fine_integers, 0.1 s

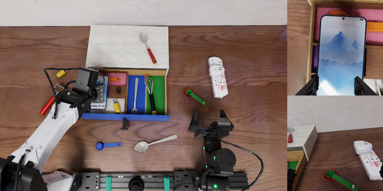R 243 -264 177, 100 -3 -9, -3 -100 -3, 93. L 353 172 114, 47 3 -88, 1 -100 -3, 39. Camera 75 -21 866, 32 -1 -95, -1 -100 1
24305,-26396,17684,-23161,742,-21181,9320,35251,17204,11388,-30216,-47,-7471,3868

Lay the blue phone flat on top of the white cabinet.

24305,-26395,17698,-23156,742,-21185,9320,36330,16438,12767,-30378,651,-8077,3948
